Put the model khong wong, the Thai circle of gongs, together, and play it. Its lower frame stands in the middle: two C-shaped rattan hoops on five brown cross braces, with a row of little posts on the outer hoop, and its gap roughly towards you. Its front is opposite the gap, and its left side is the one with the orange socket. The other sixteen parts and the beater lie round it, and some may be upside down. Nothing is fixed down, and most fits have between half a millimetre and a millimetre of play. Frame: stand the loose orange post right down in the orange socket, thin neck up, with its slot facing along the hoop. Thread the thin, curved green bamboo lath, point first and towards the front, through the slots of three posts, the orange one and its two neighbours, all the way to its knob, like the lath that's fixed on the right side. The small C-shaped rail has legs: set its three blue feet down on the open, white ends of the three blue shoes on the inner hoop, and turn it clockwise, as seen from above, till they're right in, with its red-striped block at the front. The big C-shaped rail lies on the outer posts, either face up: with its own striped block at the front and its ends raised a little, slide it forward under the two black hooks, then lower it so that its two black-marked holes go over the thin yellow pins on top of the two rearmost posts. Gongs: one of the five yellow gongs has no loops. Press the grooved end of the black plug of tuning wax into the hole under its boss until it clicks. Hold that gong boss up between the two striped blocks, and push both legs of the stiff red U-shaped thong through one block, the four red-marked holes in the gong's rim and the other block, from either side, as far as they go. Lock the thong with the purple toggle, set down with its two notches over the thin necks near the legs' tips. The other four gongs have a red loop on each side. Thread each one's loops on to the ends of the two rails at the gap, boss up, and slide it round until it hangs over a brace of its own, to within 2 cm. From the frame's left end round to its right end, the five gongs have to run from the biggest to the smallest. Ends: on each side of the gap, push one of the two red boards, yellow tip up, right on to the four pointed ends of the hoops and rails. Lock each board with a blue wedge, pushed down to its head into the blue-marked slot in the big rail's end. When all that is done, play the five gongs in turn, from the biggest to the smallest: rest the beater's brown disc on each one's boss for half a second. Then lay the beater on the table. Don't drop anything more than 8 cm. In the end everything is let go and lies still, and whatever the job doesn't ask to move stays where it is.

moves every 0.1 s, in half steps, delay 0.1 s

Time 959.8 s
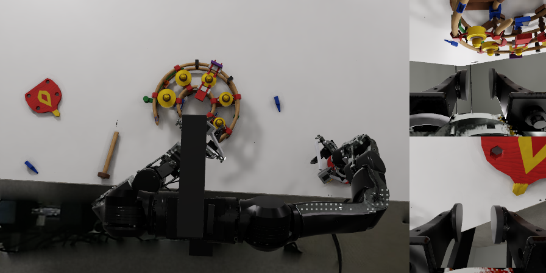C581 R588880284455586477559509420038e596796257 L510856319555550567424496565031e437841256

R547482466484500489500e504484502
R520492489494500496500e502494502
R504498498
hold
hold
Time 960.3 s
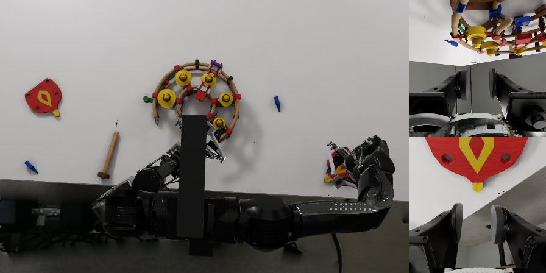C581 R594878280460587470559500420038e597794258 L510856319555550567424496565031e437841256

hold
R496510498
R494520498
R494524496498498500500
R492524496
R492522496
R494520496
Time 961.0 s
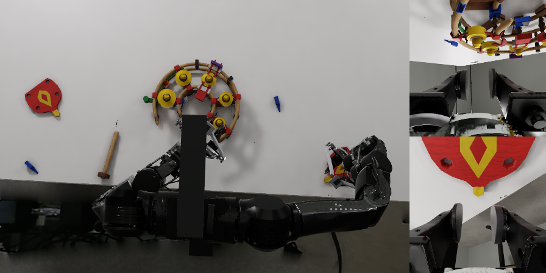C581 R593881280460587470560500420038e596796259 L510856319555550567424496565031e437841256

R494516496
R496514496
R496514496
R496514496
R496514496
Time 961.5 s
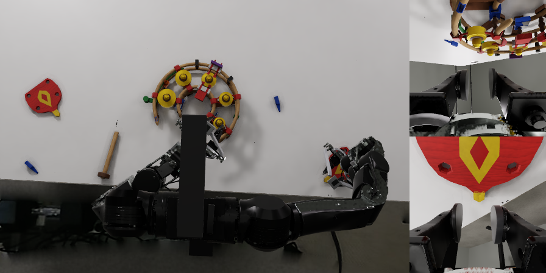C581 R593884279460587470560500420038e595798259 L510856319555550567424496565031e437841256

R496512496
R498512496
R498512498
R498510498
R496510498
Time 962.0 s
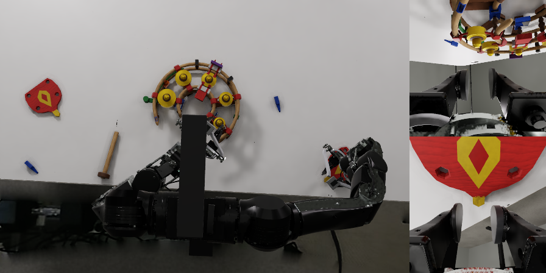C581 R592886279460586470560500420038e595800260 L510856319555550567424496565031e437841256

R496508498
R496508496
R496508496
R498508496
R498508498
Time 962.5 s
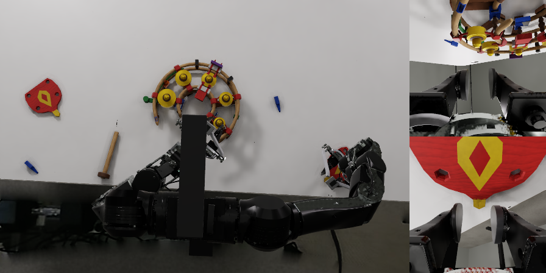C581 R592887279460586470560500420038e594801260 L510856319555550567424496565031e437841256

R498510498
R496510498
R496508498
R496508496
R498508496
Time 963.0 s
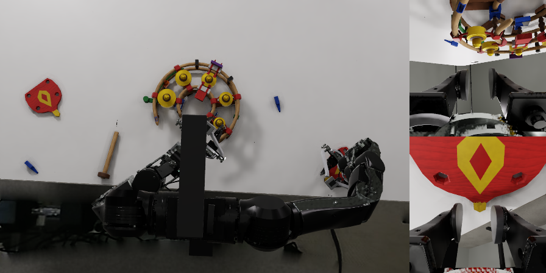C581 R592889279460587470560500420038e594802261 L510856319555550567424496565031e437841256

R498506496
R498504498
R498502498500498500462
R498502498500498500462
R498502498500498500476
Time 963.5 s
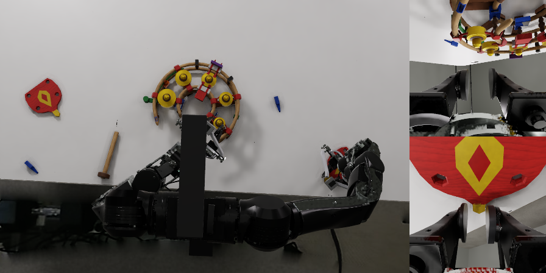C581 R592889279460587470560500420016e593802261 L510856319555550567424496565031e437841256

R498502498500498500485
R498502498500498500485
R498502498500500500485
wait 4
L486508505496498502500e494498500
L447520514486492509500e474490501
L393534525475482517500e450480500
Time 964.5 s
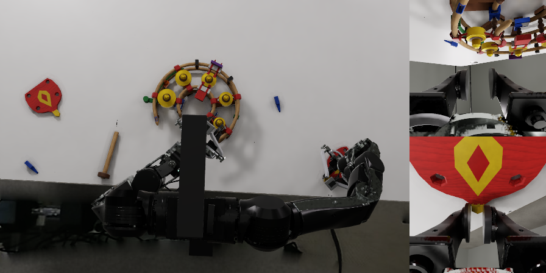C581 R592889279460587470560500420016e593802261 L507858319553554565423498564031e434839256

L349534530469476521500e428468501
L331520525469476523500e418458499
L329500519471478523500e418450499
L348482512477482519500e426450499
L380474509485486515500e442456498
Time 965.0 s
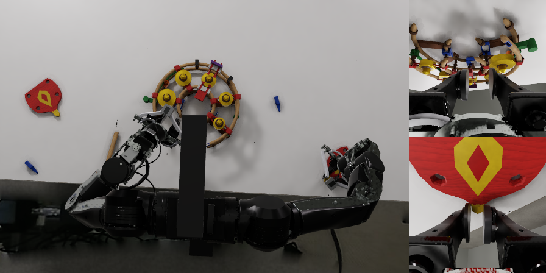C581 R592889279460587470560500420016e593802261 L471862324532578555413501549031e421832257

L424478505490492510500e462468500
L466490499496496506500e482484499
L490496500
hold
hold
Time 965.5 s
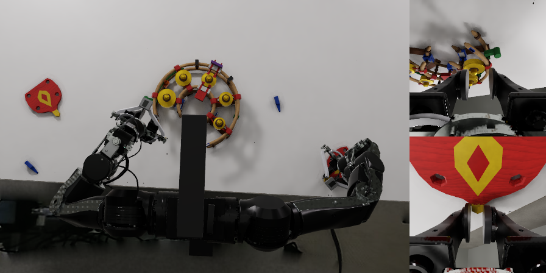C581 R592889279460587470560500420016e593802261 L462860324526581552411499546031e413826256

hold
L476504501496498502500e490492496
L416510504486490507500e470472489
L344508509480478511500e447446480
L302490512481470513500e437428479
L316468512486472511500e443426482
L372464509494480506500e462444490
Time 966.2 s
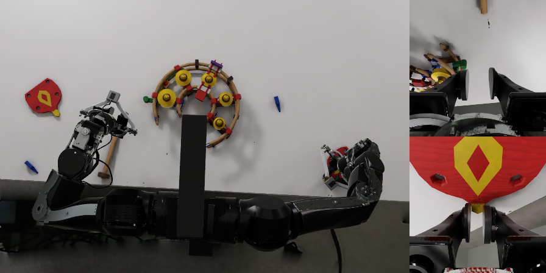C581 R592889279460587470560500420016e593802261 L431857326516588545405501532031e405818254

L440482503496492504500e482472495
L482498497
L498502496
hold
L500504498
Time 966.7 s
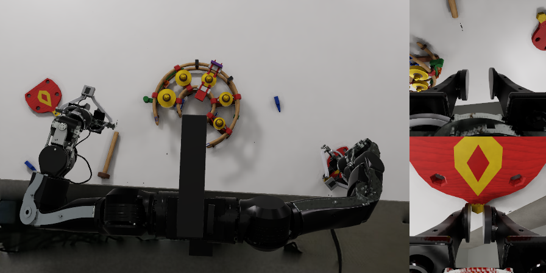C581 R592889279460587470560500420016e593802261 L423855327512589545404499528031e401812253

L500504498
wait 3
R500490500
R500478502
R502468504
R512462507
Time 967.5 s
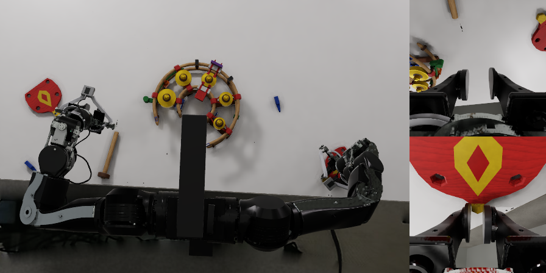C581 R591887278461586469562500421016e594801260 L423855327512589545404499528031e401812253

R512460507
R510460512
R508460512
R506472512
R506472512
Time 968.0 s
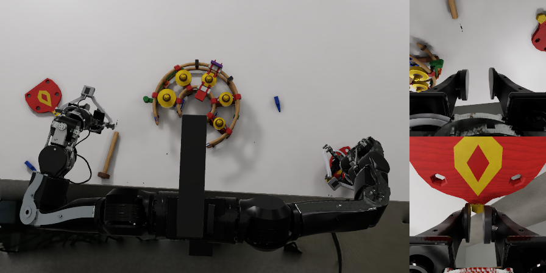C581 R593881278461586468562498421016e597795258 L423855327512589544404499528031e401812253

R504466512
R506460512
R506460512
R506460512
R506460512
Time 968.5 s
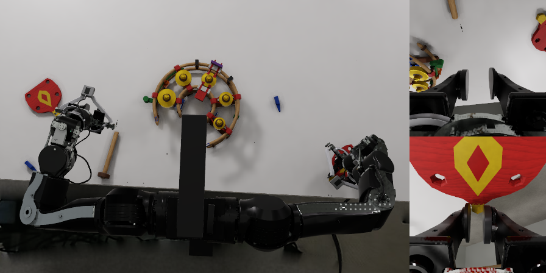C581 R593874279461586467562498421016e598791256 L423855327512589544404499528031e401812253

R506460512
R506470510
R504470510
R504466508
R504460508
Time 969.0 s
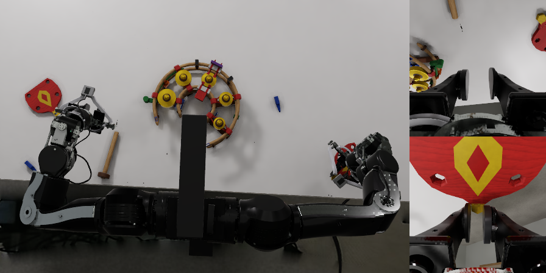C581 R593868279461586468562498421016e599787255 L423855327512589544404499528031e401812253

R506460508
R504460508
R504460508
R504460508
R504470508
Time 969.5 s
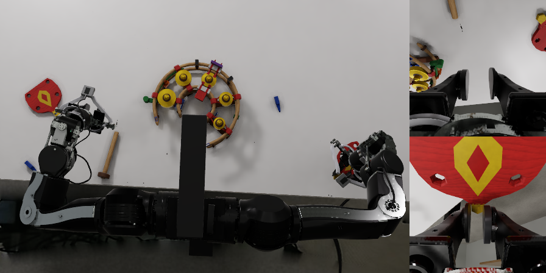C581 R593860279460586468561499421016e600783253 L423855327512589544404499528031e401812253

R504482508
R504490506
R502490506
R502492506
R502494506
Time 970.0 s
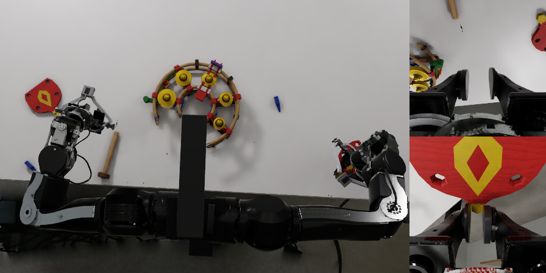C581 R593859280461586469561499421016e600781252 L423855327512589544404499528031e401812253

R500496502
hold
hold
hold
R486504507502496506490e498506504
R449518524509488518490e497524512
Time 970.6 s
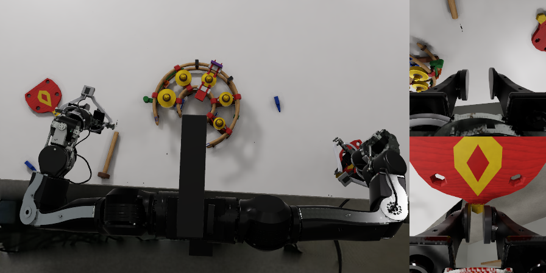C581 R593858280461587469561500421016e600783253 L423855327512589544404499528031e401812253

R392530545518478537490e491548522
R322538557526470559490e483576531
R274532558533468577490e471598531
R238508551540472590490e457616526
R224470542542480600490e443626514
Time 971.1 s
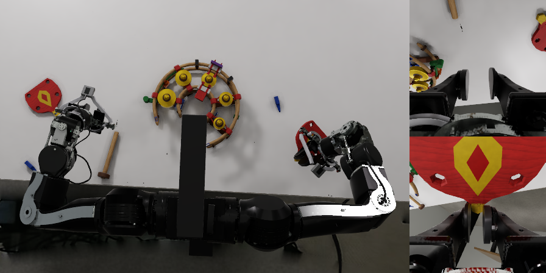C581 R553862295428566479564550442016e595798257 L423855327512589544404499528031e401812253

R229426529543490610490e428630499
R259388524541504612490e413626486
R305362522537518611490e405616470
R359348522530526603490e402600460
R413354522524532591490e404580456
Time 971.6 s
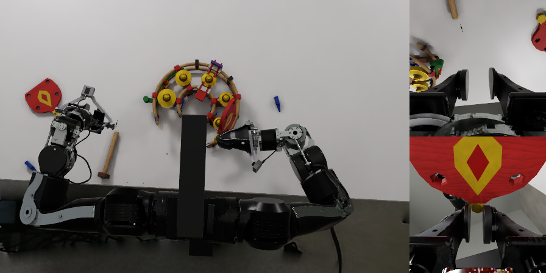C581 R502835304401490496492595472016e578823255 L423855327512589544404499528031e401812253

R455374520517534577490e414562456
R483406515511530560490e430542461
R496444508506518538490e455526474
R498476502503508516490e477512487
R498492500500504506490
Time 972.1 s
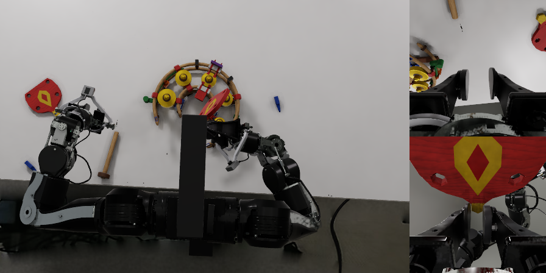C581 R497815308414451511449585487016e564834248 L423855327512589544404499528031e401812253

hold
hold
hold
hold
hold
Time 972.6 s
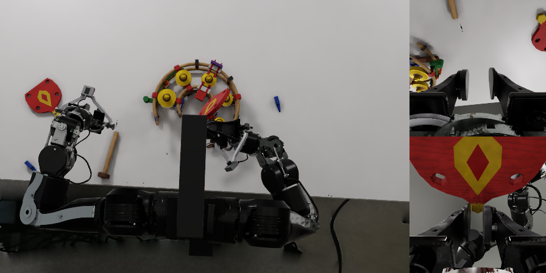C581 R496815308414450512448585487016e563834248 L423855327512589544404499528031e401812253

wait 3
L502502502502500500500e502502498
L510508506506502502500e504506498
L520514511514504503500e508512496
L539520514520508501500e512520492
L555522518526512501500e518524491
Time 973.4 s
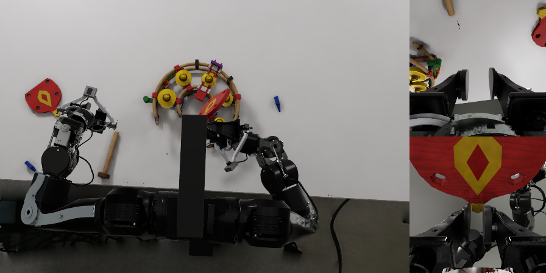C581 R496814307415449512448584487016e563834248 L425857329511585552405494530031e403814252

L571520517532516501500e520528489
L587516514538520498500e523532487
L604506510542524494500e527534485
L620494503546528490500e529534483
L632476492550532488500e531534483
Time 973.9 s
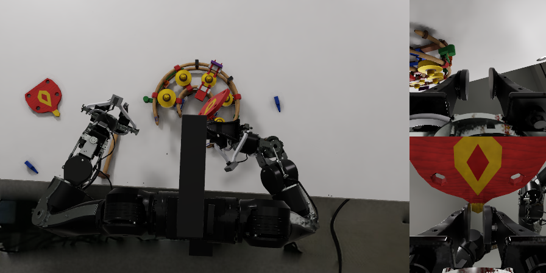C581 R496814307415449512448584487016e563834248 L445858334522562575412480542031e408821249

L639462480549534484500e533534481
L643448468551534480500e533532481
L638436456551534476500e533530481
L630428445547534476500e533526481
L614426441545530476500e531522483
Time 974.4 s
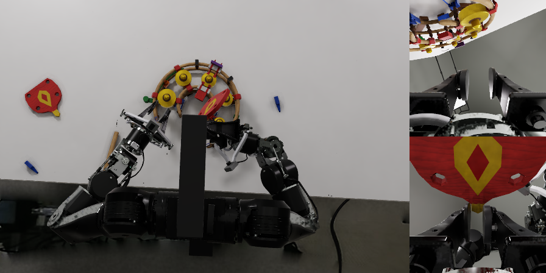C581 R496814307415449512448584487016e563834248 L478845326553520583423469556031e415827245

L598426440541526476500e527520485
L578436445531522479500e523516487
L556448456523516483500e518512491
L531466473515508487500e510506494
L513482487508504494500e504502498
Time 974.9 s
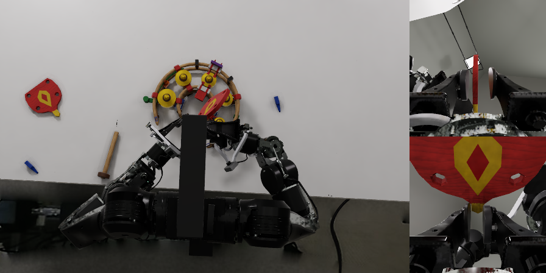C581 R496814307415449512448584487016e563834248 L494832315567491574428465560031e419831242

L504492496
L502494498
L502494498
L502494498
L502494498
L502496498
hold
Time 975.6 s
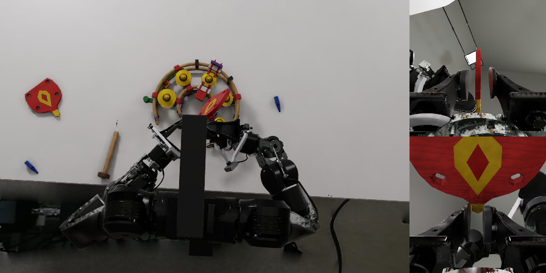C581 R496814307415449512448584487016e563834248 L495831315567490574428465560031e420831242

hold
hold
L500500500500500500493
L500500500500500500493
L500500500500500500495
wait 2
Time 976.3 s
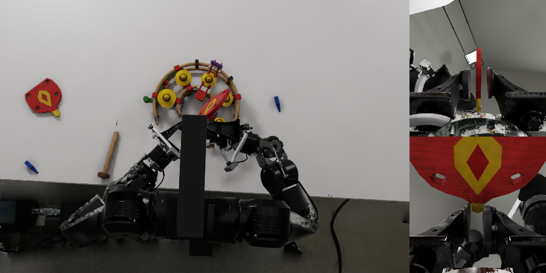C581 R496814307415449512448584487016e563834248 L495831314567490573428465560025e420831243

hold
L506498508
L513496513
L517496517
L517496517
L515498515
L513500515
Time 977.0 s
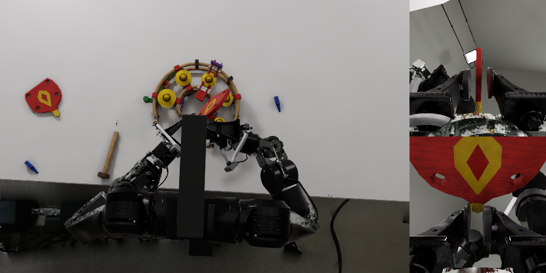C581 R496814307415449512448584487016e563834248 L498829317567488574428466560025e423833245

L510502512
L508502512
L508504512
L508504512
L508502512
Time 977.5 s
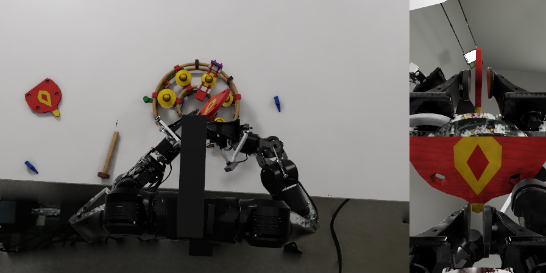C581 R496814307415449512448584487016e563834248 L500829319567488574428466560025e425835247

L508502510
L506502510
L506504508
L504504508
L504504508
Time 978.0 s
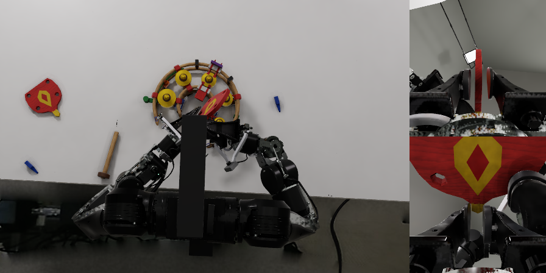C581 R496814307415449512448584487016e563834248 L501829321567488574428466560025e426836248

L504504508
L504504506
L506506506
L506506506
L504504506
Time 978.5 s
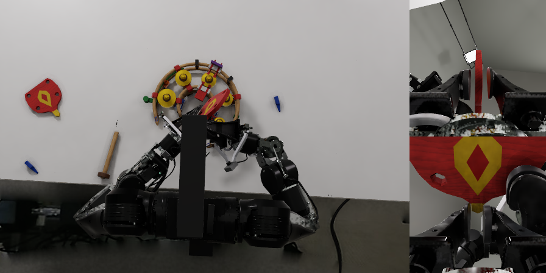C581 R496814307415449512448584487016e563834248 L502829322567488574428466560025e427836249

L504504506
L504504506
L504504508
L504504508
L504504506
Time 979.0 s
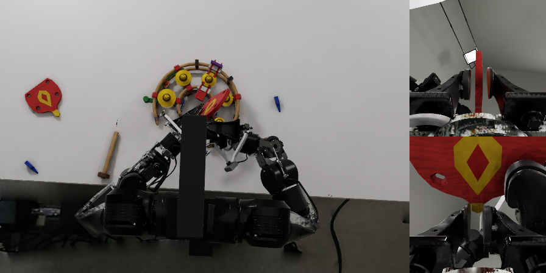C581 R496814307415449512448584487016e563834248 L503829323567488574428466560025e428837250

L504504504
L502504504
L500506502498500502475
L500506502498500502475
L500506502498500502488
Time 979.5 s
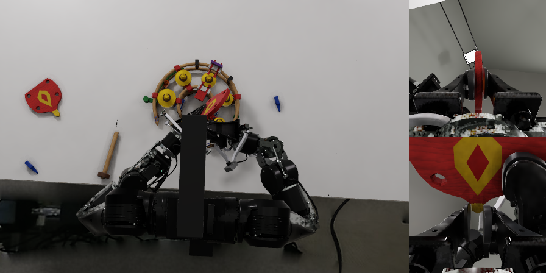C581 R496814307415449512448584487016e563834248 L503829323566488574427466560010e428837251

L502506502498502502490
L502506502498502502490
L500504500498500502490
hold
hold
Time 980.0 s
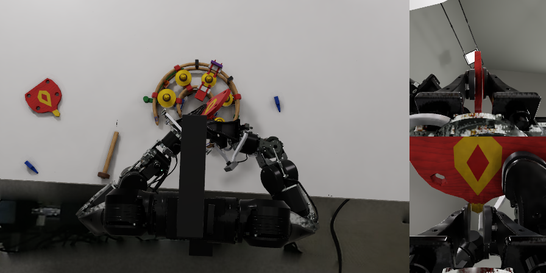C581 R497815308415449513448584487016e563834247 L503829323567489573428465560010e428837251

hold
hold
R500500500500498500516
R500500500500498500516
R500500500500500500513
L500492500
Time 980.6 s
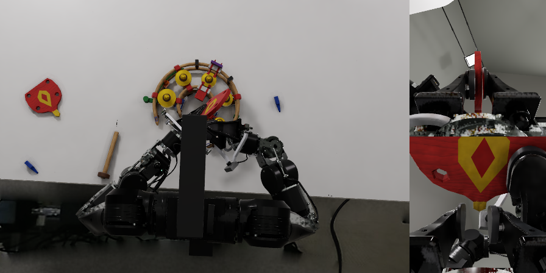C581 R496815307415449512448584487030e563834247 L503830324567491574428465561010e428837251

L500494500
L500496500
hold
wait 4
R514508499e508496498
R538524496e522488493
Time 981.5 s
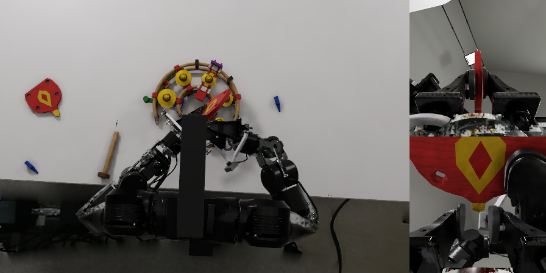C581 R497814307415448512447584487030e564834247 L503829323567490573428465561010e428837251

R546530496e528486491
R532524499e520490491
R512510499
R504502500
R504502500
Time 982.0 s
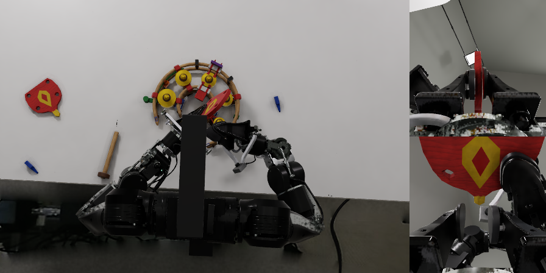C581 R502818307415449512447584487030e566833247 L503829323567490573428465561010e428837251

R504502500
R504502500
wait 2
R504500502498504500500e502498494
R516498509490510502500e509494488
R535494519482516505500e519488477
R553494528472524507500e529480469
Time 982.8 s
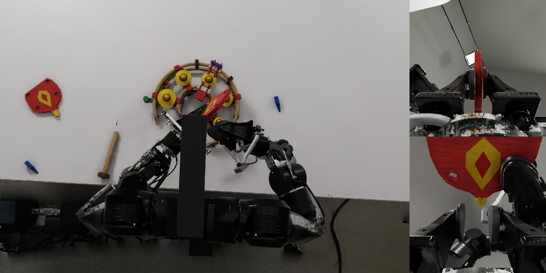C581 R506817309417448520445582485030e569831244 L503829323567490573428465561010e428837251

R569498533462530508500e536470458
R581504531454532508500e544460452
R589512528448532508500e550452450
R593522524442532506500e552442450
R589532516436530503500e554432454
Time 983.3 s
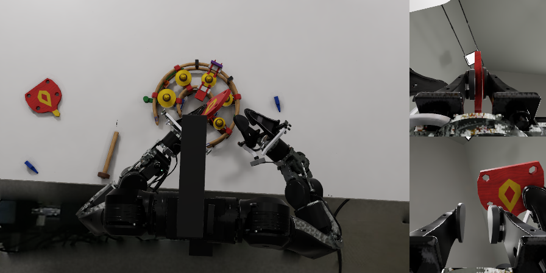C581 R527818319434458563431567473030e578822235 L503829323567490573428465561010e428837251

R580540505432526501500e554424458
R568548493430522501500e551420466
R553556480428516499500e547416474
R537562464426510497500e545414484
R520562449428504493500e540416494
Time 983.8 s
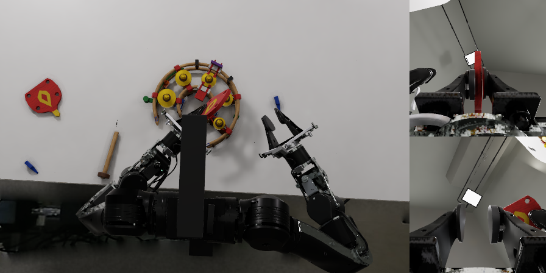C581 R544831319451505587422542453030e589804228 L503829323567490573428465561010e428837251

R505560438430498493500e534420503
R495554430434494493500e530428509
R489546426440492493500e525436515
R483536427448490494500e521446517
R483528433456488496500e515456517
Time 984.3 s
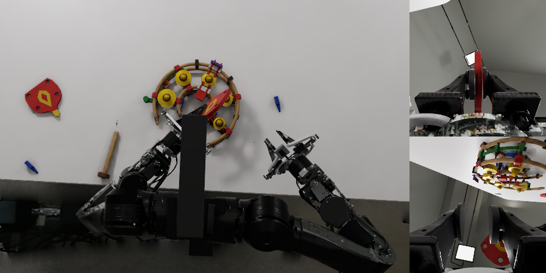C581 R544844304451551570425515436030e596789229 L503829323567490573428465561010e428837251

R486518447468488495500e511468516
R491510466482492497500e506480510
R493504484492496500500e502492504
R496502492
R496500496
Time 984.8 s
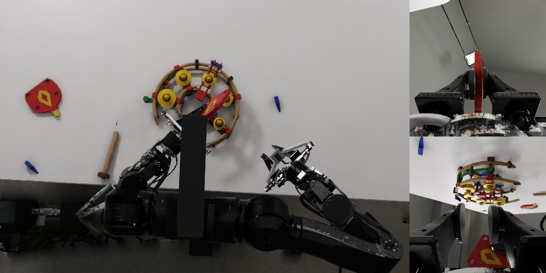C581 R543846297449562559428507431030e598784231 L503829323567490573428465561010e428837251

R496500498
hold
hold
R498498498
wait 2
R504502504500502498500e500502500
R523510515498508492500e498510500
